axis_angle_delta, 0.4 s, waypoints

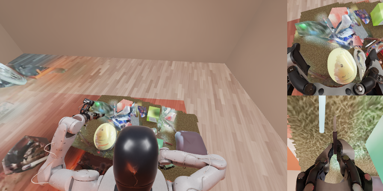R 208 -188 12, 0 0 -100, 100 5 0, 6. L 455 344 388, 80 -21 -57, -27 -96 -2, 121. Camera -45 -34 1146, 68 3 -73, 6 -100 2

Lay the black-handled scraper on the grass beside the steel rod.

right position: 0.0 0.1 0.7; rotation: 0.47 0.88 -0.03 0.1; gripper: 2.6
